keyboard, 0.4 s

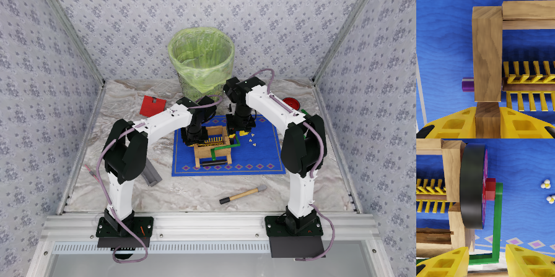R 109 728 443, -6 100 -7, 99 7 11, 30. L -58 777 429, -1 100 7, 99 0 11, 16. Camera 853, -1 87 50, 100 1 0

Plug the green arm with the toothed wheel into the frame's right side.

R> d50 r2 w5 i3 q3 j1 L> d2 f5 s6 i4 e1 x16
